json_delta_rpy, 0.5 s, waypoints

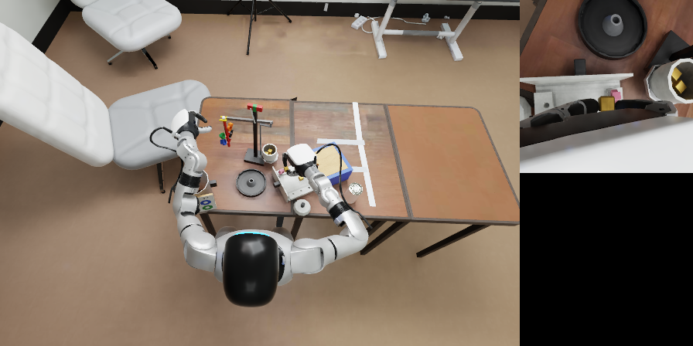R 391 -110 98, 4 42 -90, 91 35 21, 17, tips -19 120 167, -20 148 171, -20 111 95, -39 113 88, -57 125 83. L 495 195 228, 47 -61 -64, 81 58 5, 22, tips 5 118 169, 5 152 171, 13 112 98, 34 115 95, 53 125 92. Camera -173 -20 1067, 49 1 -87, 4 -100 0

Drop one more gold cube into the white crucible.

{"right": {"position": {"x": 58.7, "y": 31.6, "z": 29.3}, "rotation": {"roll": 10.0, "pitch": 11.1, "yaw": -22.5}, "grip": 0.00, "thumb": {"thumb_x": 0.0, "thumb_y": -0.4, "thumb_z": 0.2}, "index": {"index_x": 0.0, "index_y": 0.1, "index_z": 0.0}, "little": {"little_x": 0.0, "little_y": 0.0, "little_z": -0.1}}, "left": {"position": {"x": 0.0, "y": -0.1, "z": -0.2}, "rotation": {"roll": 0.1, "pitch": 0.0, "yaw": -0.1}, "grip": 0.25, "thumb": {"thumb_x": 0.0, "thumb_y": 0.2, "thumb_z": -0.1}}}
